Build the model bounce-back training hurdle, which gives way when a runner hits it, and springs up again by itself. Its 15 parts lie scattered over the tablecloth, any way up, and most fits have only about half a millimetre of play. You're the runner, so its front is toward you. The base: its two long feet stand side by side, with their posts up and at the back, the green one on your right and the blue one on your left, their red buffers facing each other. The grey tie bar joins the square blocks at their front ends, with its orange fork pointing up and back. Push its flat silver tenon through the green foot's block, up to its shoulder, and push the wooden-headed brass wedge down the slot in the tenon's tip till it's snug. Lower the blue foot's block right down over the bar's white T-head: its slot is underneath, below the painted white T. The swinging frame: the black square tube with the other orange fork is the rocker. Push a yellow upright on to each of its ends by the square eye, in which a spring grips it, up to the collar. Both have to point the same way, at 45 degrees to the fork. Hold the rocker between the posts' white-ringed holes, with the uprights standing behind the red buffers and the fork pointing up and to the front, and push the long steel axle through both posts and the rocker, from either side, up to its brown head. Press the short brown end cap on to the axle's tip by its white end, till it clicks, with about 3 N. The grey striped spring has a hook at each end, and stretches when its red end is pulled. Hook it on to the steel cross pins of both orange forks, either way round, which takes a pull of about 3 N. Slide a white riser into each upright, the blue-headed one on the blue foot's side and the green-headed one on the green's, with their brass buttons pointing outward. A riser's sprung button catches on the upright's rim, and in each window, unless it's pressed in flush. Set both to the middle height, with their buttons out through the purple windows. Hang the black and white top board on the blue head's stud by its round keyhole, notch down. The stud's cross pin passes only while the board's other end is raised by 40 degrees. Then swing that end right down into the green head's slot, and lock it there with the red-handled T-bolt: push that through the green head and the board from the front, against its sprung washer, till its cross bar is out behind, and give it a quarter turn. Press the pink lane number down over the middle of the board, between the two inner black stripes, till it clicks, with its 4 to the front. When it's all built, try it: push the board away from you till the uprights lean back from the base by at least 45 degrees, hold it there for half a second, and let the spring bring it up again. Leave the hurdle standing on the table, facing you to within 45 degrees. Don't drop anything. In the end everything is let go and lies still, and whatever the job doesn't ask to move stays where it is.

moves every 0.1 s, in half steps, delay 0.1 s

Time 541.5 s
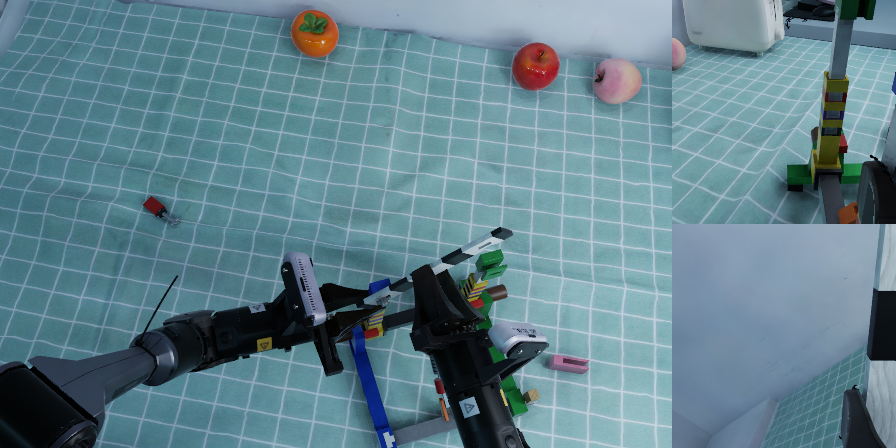C566 R526689321470496595559578522027 L514712318596514525526501403012

R502502500497502507490
R504504497496504513490
R506510499493502521490
R508514501493502530490
R510518500491500534490
